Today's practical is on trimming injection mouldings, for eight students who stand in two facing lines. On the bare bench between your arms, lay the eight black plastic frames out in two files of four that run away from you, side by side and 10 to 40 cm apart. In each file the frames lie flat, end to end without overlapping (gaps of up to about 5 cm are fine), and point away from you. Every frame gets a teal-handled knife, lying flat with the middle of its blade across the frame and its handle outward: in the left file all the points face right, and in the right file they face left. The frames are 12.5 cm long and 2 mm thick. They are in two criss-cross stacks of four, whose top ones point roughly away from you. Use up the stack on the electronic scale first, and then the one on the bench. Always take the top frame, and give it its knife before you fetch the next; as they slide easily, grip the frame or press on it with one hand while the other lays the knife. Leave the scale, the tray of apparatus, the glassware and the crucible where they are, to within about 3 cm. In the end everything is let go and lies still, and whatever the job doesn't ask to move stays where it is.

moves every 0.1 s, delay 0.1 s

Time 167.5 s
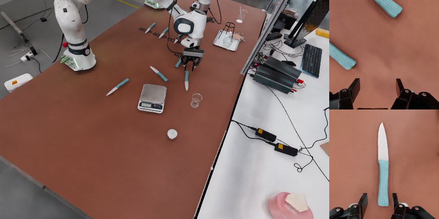C554 R552704480499598482401501511046e446585509 L584705611500600499476501597066e546564694

R497498502 L518483540498486499500
R497498502 L519484540498486499500
R497498502 L519484539498487499500
R497498502 L520484538498487498500
R497498502 L520484538498487498500
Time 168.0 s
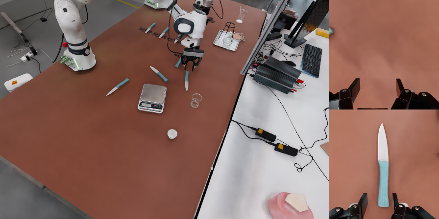C554 R552704480499598482401501511046e446585509 L592705628500600499461501592066e544560701

R497498502 L520484537498487498500
R497498501 L520484537498487498500
R497499501 L520484537498487498500
R497500500 L521484537498487498500
R497500500 L521485537498487499500
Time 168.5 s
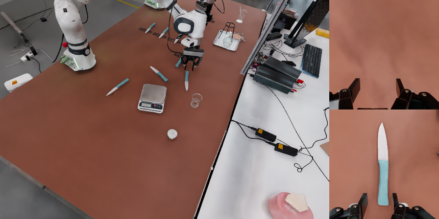C554 R552703481499598482401501511046e445585509 L601705644500600499447501585066e543558707

R498500499 L522485537498488499500
L522486537498488498500
L522486536498489498500
L522487536498489498500
L523487536498489498500
